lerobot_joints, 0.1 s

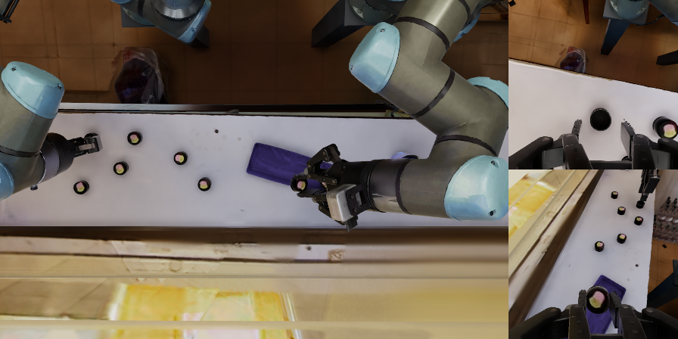R joints -123 -105 94 -110 -112 -145, -423 -80 180, -18 58 -79, 96 28 -1, 29. L joints 241 -109 100 -81 -90 -38, -368 375 53, 0 -1 -100, 17 -99 1, 48. Camera -253 1 848, -21 1 -98, 0 -100 -1
{"right_j1.pos": -123.5, "right_j2.pos": -105.3, "right_j3.pos": 94.1, "right_j4.pos": -110.1, "right_j5.pos": -112.4, "right_j6.pos": -145.1, "right_grip.pos": 33, "left_j1.pos": 240.9, "left_j2.pos": -109.2, "left_j3.pos": 99.7, "left_j4.pos": -81.0, "left_j5.pos": -90.3, "left_j6.pos": -38.3, "left_grip.pos": 55}

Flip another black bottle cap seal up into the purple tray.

{"right_j1.pos": -126.9, "right_j2.pos": -99.9, "right_j3.pos": 91.3, "right_j4.pos": -96.5, "right_j5.pos": -100.8, "right_j6.pos": -142.0, "right_grip.pos": 0, "left_j1.pos": 240.9, "left_j2.pos": -109.2, "left_j3.pos": 99.7, "left_j4.pos": -81.0, "left_j5.pos": -90.3, "left_j6.pos": -38.3, "left_grip.pos": 55}
